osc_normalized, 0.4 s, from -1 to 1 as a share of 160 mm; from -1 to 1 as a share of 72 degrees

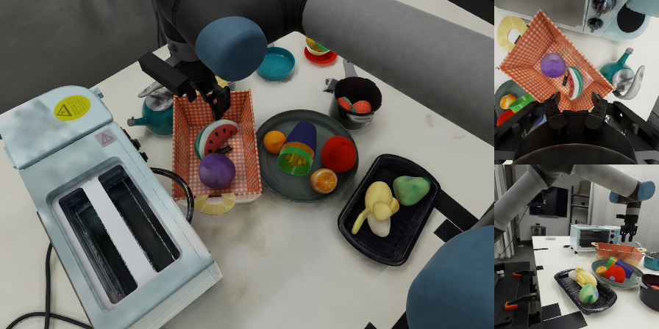R 782 51 152, -1 -1 -100, 99 16 -1, 66. Camera 410 249 677, 35 -30 -89, -65 -76 0

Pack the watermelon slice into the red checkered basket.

[0.002, 0.001, 0.105, 0.000, 0.000, 0.000, -0.55]
